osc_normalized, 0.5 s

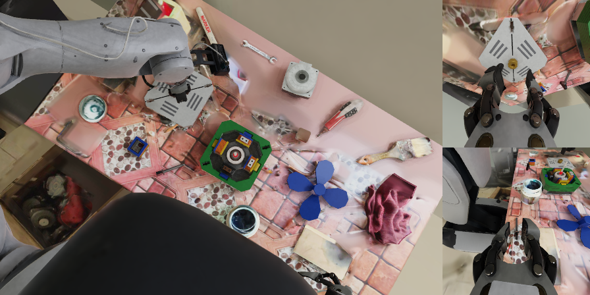R 170 -216 82, -9 93 -35, 100 9 0, 24. L 392 252 72, 0 0 -100, -66 -75 0, 42. Camera 198 8 1078, 13 8 -99, 54 -84 0

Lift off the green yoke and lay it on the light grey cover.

[0.000, 0.000, 0.000, 0.000, 0.000, 0.000, 0.60, -0.033, -0.421, -0.002, 0.001, -0.002, 0.000, 0.28]
